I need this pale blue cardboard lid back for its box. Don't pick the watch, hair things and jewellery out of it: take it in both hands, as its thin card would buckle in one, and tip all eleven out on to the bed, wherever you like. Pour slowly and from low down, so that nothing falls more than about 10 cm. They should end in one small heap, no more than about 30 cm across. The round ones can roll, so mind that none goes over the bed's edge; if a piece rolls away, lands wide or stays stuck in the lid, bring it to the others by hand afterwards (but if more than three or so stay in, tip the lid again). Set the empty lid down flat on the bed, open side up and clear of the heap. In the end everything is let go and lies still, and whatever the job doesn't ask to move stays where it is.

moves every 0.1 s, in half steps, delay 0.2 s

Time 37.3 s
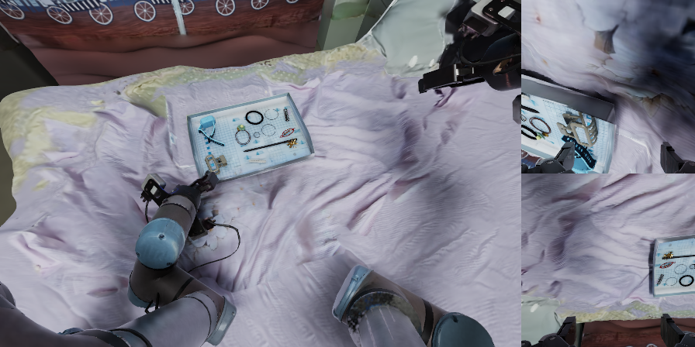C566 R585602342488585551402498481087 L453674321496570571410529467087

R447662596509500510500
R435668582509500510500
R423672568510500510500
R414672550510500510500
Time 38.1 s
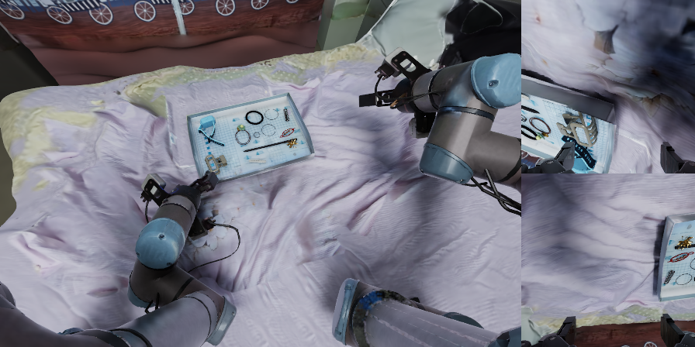C566 R572640362482580557402492481087 L453674321496570571410528467087

R399632473508498512500
R403618463508498512500
R408606454506498511500
R415590449506498511500
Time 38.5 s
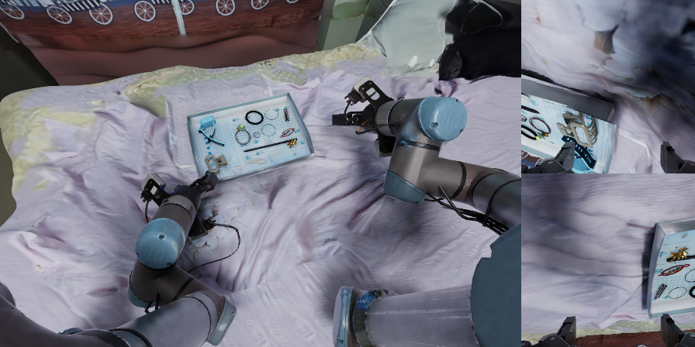C566 R560658362478577560403488480087 L453674321496570571410528467087

R424578448504498511500
R433564450505498509500
R445552456503498509500
R456538462503498507500
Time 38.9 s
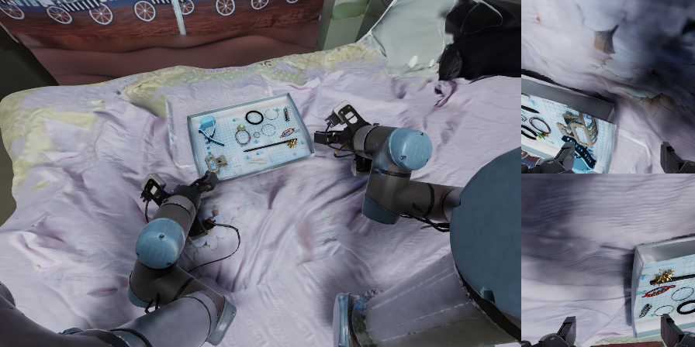C566 R550669356474575562404485478087 L453674321496570571410528467087

R468526472
R479516482
R488510490
R493506495
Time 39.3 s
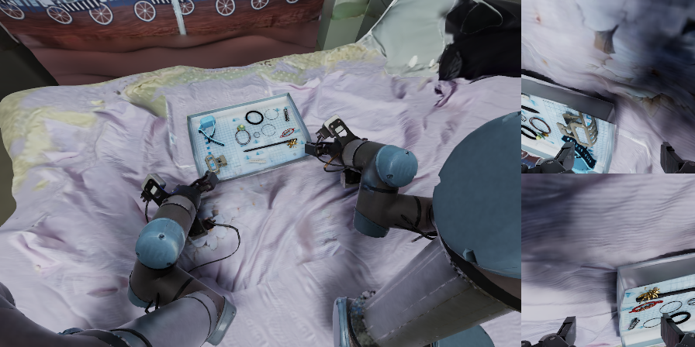C566 R544674352472573562404482478087 L453674321496570571410529467087

R494504497
R496502497
hold
hold
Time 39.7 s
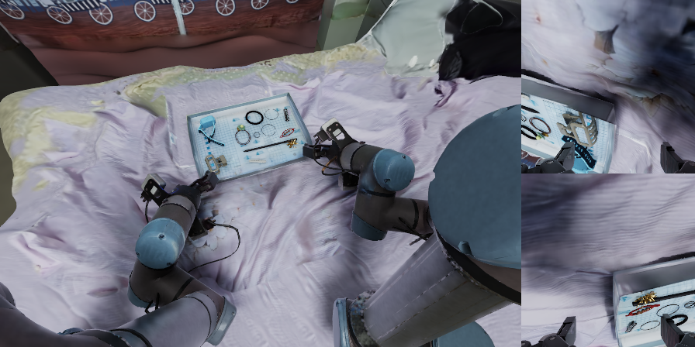C566 R543675351471573562404482477087 L453674321496570571410529467087

hold
hold
R499500506500502500460 L499504506500500500460
R498504510500502500460 L500506512500500500460
R495512517500502500460 L499514520500500500460
